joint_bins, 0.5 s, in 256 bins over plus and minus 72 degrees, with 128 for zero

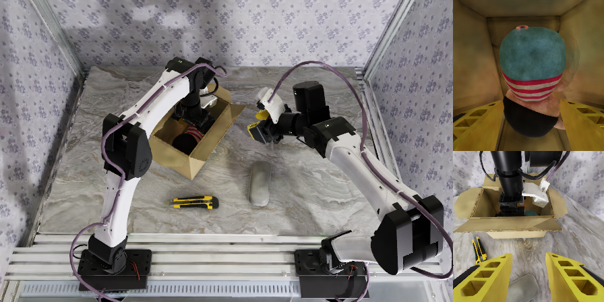R joints 21 76 62 -25 -30 -22, 324 -88 245, 45 71 -55, 84 -54 -1, 40. L joints -30 130 126 -85 0 3, 387 93 126, 0 0 -100, -51 -86 0, 67. Camera -164 -9 923, 51 0 -86, 0 -100 0

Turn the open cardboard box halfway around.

128 128 128 128 128 128 110 128 125 123 133 127 61 207
